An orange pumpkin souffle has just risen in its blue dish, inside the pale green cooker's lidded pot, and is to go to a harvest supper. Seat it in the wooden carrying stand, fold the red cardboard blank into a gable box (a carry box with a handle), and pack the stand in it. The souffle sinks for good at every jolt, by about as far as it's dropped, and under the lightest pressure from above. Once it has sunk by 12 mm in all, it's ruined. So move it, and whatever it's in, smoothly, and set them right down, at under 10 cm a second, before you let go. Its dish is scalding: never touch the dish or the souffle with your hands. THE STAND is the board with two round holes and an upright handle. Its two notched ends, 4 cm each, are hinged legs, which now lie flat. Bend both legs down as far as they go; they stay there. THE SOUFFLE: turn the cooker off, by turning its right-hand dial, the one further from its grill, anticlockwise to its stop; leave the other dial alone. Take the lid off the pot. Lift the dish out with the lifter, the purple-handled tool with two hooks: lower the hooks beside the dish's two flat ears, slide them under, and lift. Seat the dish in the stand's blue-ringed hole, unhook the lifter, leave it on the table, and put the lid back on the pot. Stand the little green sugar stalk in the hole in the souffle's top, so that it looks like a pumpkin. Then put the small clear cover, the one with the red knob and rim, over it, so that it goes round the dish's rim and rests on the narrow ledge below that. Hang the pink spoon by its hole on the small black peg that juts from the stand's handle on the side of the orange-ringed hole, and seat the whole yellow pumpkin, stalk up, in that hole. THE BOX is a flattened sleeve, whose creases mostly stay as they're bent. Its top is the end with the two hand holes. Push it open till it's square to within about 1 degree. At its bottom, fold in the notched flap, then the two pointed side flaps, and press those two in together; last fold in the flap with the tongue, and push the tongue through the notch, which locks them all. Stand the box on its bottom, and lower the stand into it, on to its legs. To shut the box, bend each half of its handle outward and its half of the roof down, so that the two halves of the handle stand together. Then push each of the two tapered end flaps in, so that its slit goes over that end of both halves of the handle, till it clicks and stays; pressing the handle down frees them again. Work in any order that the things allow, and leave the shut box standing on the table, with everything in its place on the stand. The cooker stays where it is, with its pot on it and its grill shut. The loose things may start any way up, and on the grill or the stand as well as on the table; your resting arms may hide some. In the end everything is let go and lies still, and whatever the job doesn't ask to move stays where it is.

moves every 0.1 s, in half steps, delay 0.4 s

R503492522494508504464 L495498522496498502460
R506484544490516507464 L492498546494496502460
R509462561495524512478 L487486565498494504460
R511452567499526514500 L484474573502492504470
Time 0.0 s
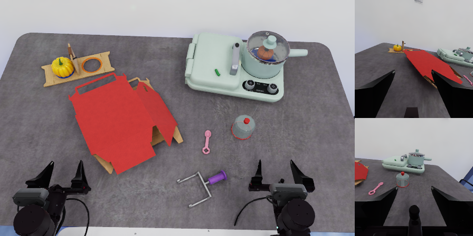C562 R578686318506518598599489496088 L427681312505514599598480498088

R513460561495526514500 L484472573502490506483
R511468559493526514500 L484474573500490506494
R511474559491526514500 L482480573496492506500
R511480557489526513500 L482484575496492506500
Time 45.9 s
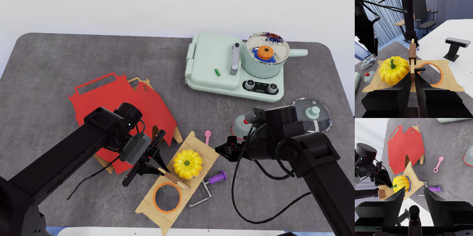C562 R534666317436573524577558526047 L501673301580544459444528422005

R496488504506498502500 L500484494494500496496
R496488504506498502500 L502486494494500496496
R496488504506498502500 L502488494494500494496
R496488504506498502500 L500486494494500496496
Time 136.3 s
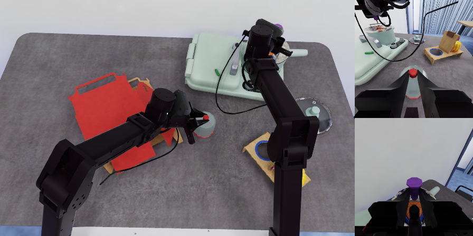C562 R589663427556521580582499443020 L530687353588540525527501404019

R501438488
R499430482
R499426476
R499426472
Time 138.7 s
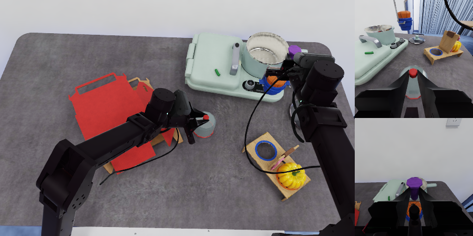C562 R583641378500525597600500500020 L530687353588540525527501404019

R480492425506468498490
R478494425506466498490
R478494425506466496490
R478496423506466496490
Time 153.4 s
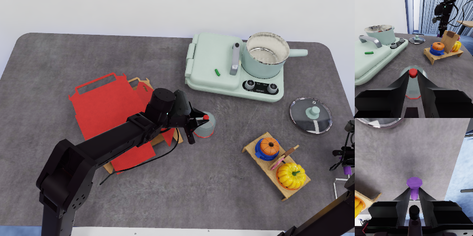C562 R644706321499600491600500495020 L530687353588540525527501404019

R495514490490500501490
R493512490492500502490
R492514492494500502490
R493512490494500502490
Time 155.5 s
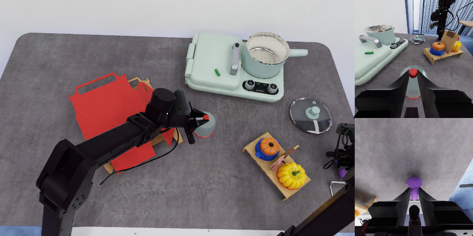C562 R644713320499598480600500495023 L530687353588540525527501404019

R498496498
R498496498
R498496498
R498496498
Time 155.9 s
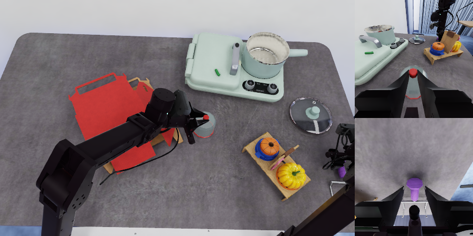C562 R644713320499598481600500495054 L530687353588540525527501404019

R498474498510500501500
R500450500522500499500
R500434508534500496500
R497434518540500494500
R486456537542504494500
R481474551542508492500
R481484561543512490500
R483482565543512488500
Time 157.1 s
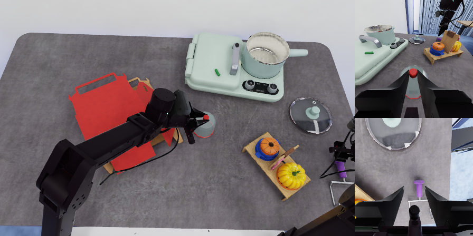C562 R640700328504598520599498487054 L530687353588540525527501404019

R484474567547514486500
R486472567547516486500
R488470567547516486500
R491470564545516486500
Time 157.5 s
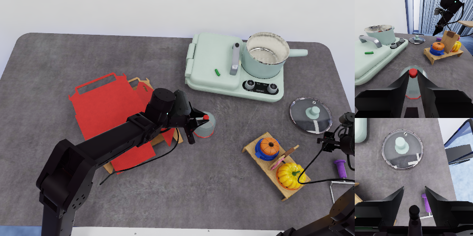C562 R634699339513589543598496479054 L530687353588540525527501404019

R498472544533512490500
R500472536529512489500
R500474534527512489500
R498476534527510489500
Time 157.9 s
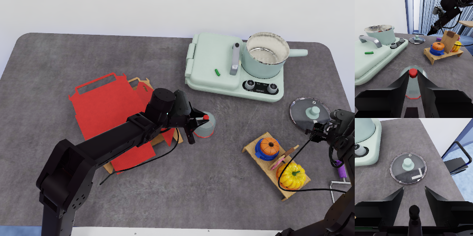C562 R630698350522574563596497471054 L530687353588540525527501404019

R498478530524508491500
R501482524520508493500
R503482520516508495500
R501482520516506495500
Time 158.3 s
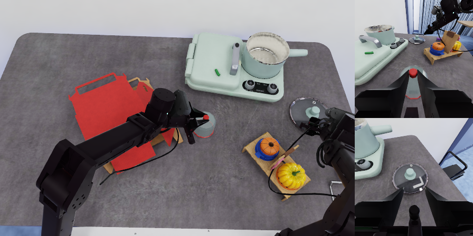C562 R628695356529563572594498465054 L530687353588540525527501404019

R499486518516506495500
R499486516514508493500
R501484514512506495500
R506486508510506495500
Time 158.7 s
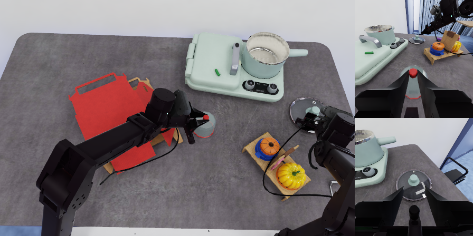C562 R626694360532555578593499463054 L530687353588540525527501404019

R506488504506504496500
R506490502504504496500
R504490502
R504490502
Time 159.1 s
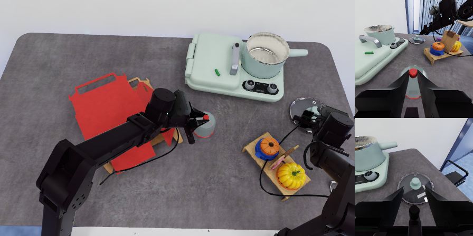C562 R625694362534549580592500461054 L530687353588540525527501404019

R504490502
R504490502
R506490502
R504492502
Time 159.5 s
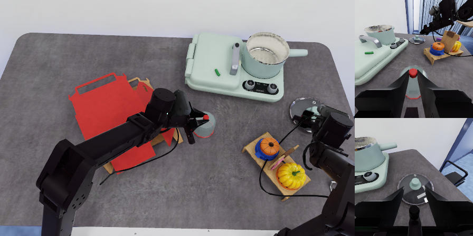C562 R625694362535549580592500460054 L530687353588540525527501404019

R502494500
R502496500
R502496500
R502496500
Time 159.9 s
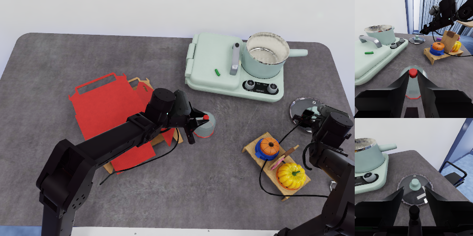C562 R626693363536548580591499459054 L530687353588540525527501404019

R502494500
R502494500
R502496500
R502496500
R502496500
R502496500
R502496500
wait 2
R505516510
R511532519
R517546527
R518540531
R517530529
R511518521
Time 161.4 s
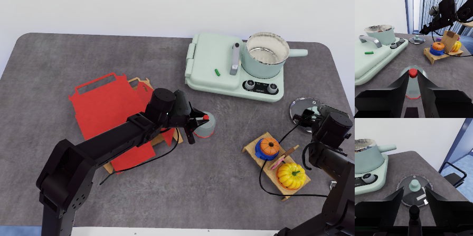C562 R626695364536547580591499459054 L530687353588540525527501404019

R509512520
R509512520
R509514518
R507512516
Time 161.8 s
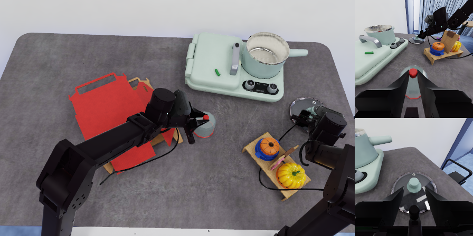C562 R629703368537548580591499459054 L530687353588540525527501404019

R505508512
R503506512
R503508512
R505510514
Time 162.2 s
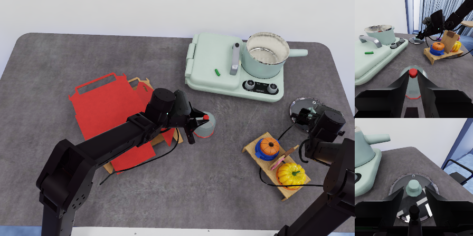C562 R631705371537547580591499458054 L530687353588540525527501404019

R505508512
R502504508
R500504504
R500504502
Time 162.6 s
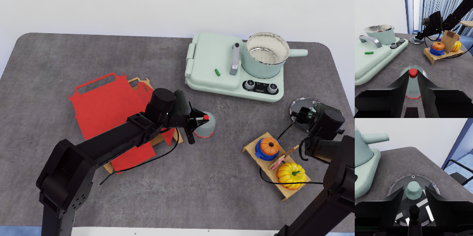C562 R632706373537547580591499458054 L530687353588540525527501404019

R500504502
R500504502
R500504504
R500504504
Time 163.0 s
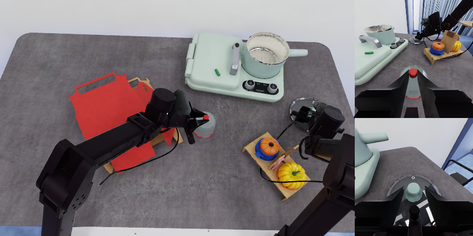C562 R633707374537547580591499458054 L530687353588540525527501404019

R500504502
hold
hold
R498502502
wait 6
R500502502500500500460
R500502500500500500460
R500502500500500500475
R500502500500500500485
R500500500500500500485
R500500500500500500485
hold
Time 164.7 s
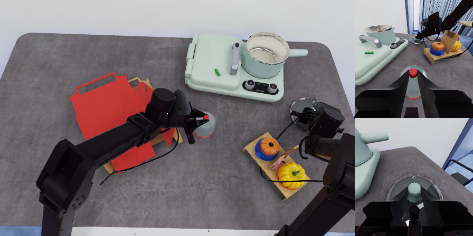C562 R632707375537547580591499459031 L530687353588540525527501404019

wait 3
R500478498
R500454498
R502414498
R506378504506500496490
R501360512508498494490
R493364516506498496490
R472384533504492498490
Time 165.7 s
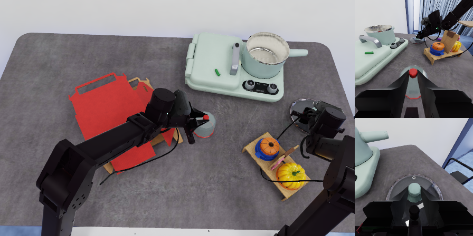C562 R632705373536551578591500459030 L530687353588540525527501404019

R457394548504490498490
R447420557504488498490
R449442555504488498490
R455460554502490500490
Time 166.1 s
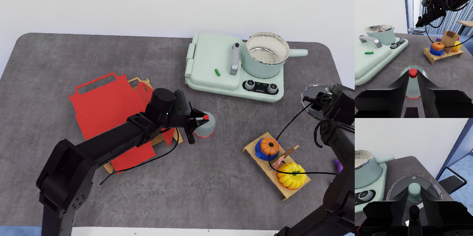C562 R632682376536549580591499459030 L530687353588540525527501404019

R476474533
R476470537506496498490
R467464548506494498490
R459460560508492498490
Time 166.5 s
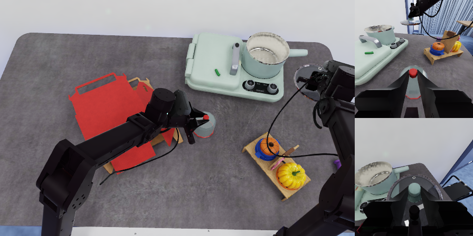C562 R621670387528548583595499468030 L530687353588540525527501404019

R466466540508492498490
R468474538506494500490
R463474550506492500490
R457472562506490498490
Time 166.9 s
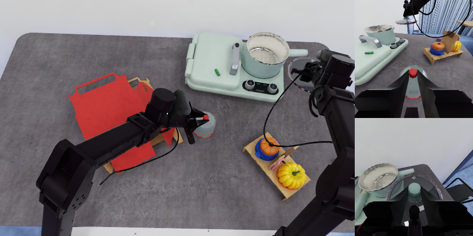C562 R617668394525550583596499472030 L530687353588540525527501404019

R466476540506492498490
R466480538506492498490
R461480552506492498490
R455480562508490498490
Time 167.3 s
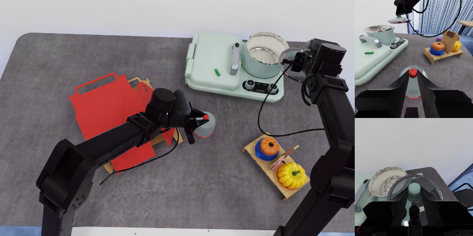C562 R609666403520550585597499478030 L530687353588540525527501404019

R470484538506494498490
R464482538506492500490
R457478550506490500490
R459478554508490498490
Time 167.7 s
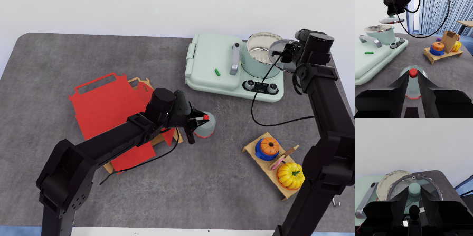C562 R602666412515549586599500483030 L530687353588540525527501404019

R472486533506492498490
R477494527504494500490
R476494529506494500490
R481492523506496498490
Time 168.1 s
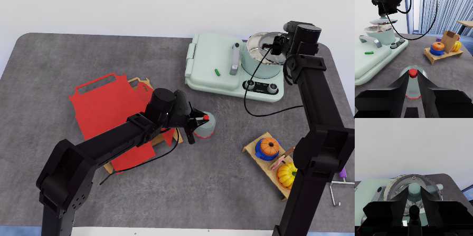C562 R595666420510549587599500489030 L530687353588540525527501404019

R489498513506496498490
R496498508506498498490
R500492508508500500490
R500492508508500500490
